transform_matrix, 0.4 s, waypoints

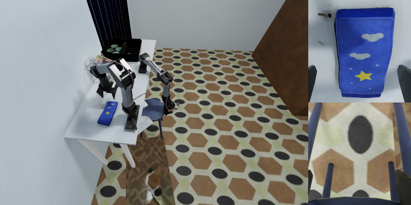R -270 -70 -424, -27 -1 -96, 1 100 -1, 87. L 198 193 94, 0 -8 -100, -100 7 0, 86. Camera -197 831 846, 5 -63 -78, -100 -7 0
right matrix: -0.964 0.005 -0.265 -0.270 0.008 1.000 -0.011 -0.070 0.265 -0.012 -0.964 -0.424; gripper: 0.087
left matrix: -0.068 -0.998 -0.004 0.198 -0.994 0.068 -0.084 0.193 0.084 -0.002 -0.996 0.094; gripper: 0.086

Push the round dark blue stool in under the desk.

right matrix: -0.976 -0.009 -0.217 -0.239 -0.007 1.000 -0.010 -0.062 0.217 -0.008 -0.976 -0.416
left matrix: -0.068 -0.998 -0.003 0.198 -0.994 0.068 -0.085 0.193 0.085 -0.003 -0.996 0.094; gripper: 0.087
